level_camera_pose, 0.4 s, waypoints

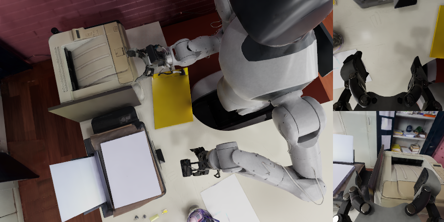R -151 812 369, -94 -9 -32, -31 -10 95, 119. L 128 1003 -12, -40 91 -8, -18 1 98, 97. Camera 1193, 0 98 22, 100 0 0
R462703342406491468469490595119 L532751247460591492482501598097

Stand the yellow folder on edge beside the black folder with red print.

R491726360411481459466469589121 L532751247460591492482501598096
